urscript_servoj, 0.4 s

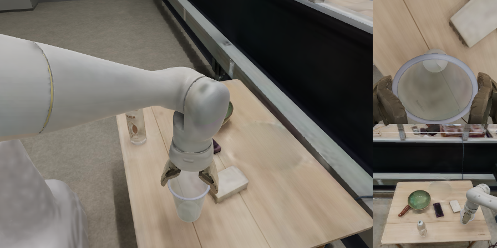R joints -31 42 53 90 -35 62 -34, 471 -241 102, 0 0 -100, 89 -47 -1, 115. Camera 334 -622 621, 25 74 -62, 95 -32 0
servoj([-0.5405, 0.7366, 0.9184, 1.5651, -0.6110, 1.0885, -0.5904])
rq_move(84)

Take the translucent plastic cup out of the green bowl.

servoj([-0.5405, 0.7366, 0.9184, 1.5651, -0.6113, 1.0885, -0.5884])
rq_move(44)
